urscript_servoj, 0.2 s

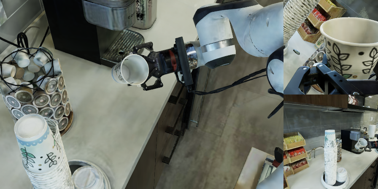R joints -38 6 1 -132 93 92 -1, 562 -95 234, 64 76 0, 57 -48 67, 74. Camera 155 507 996, 32 -55 -77, -86 -50 0
servoj([-0.6699, 0.1032, 0.0188, -2.3065, 1.6192, 1.5980, -0.0222])
rq_move(41)

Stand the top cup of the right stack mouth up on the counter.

servoj([-0.6712, 0.1998, 0.0054, -2.2166, 1.5355, 1.6225, 0.1322])
rq_move(156)
